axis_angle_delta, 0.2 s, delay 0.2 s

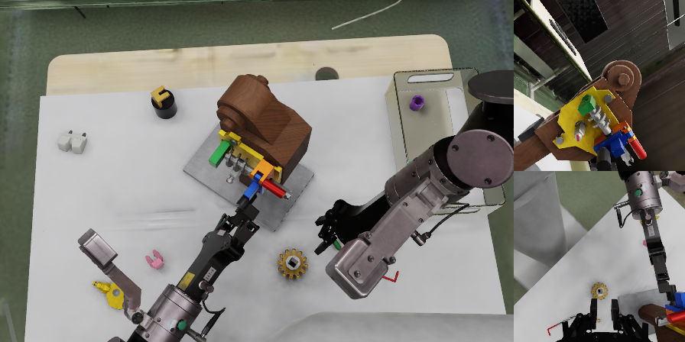R 236 -33 275, -24 49 -84, 72 67 18, 17. L 306 75 207, 81 -59 1, -32 -42 85, 16. Camera 112 64 964, 32 -1 -95, -3 -100 0

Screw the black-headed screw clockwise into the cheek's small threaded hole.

right position: 0.0 0.0 0.0; rotation: 0.04 0.83 -0.55 0.1; gripper: 1.7
left position: 0.2 0.0 -0.1; rotation: 0.81 -0.59 0.00 17.5; gripper: 0.0
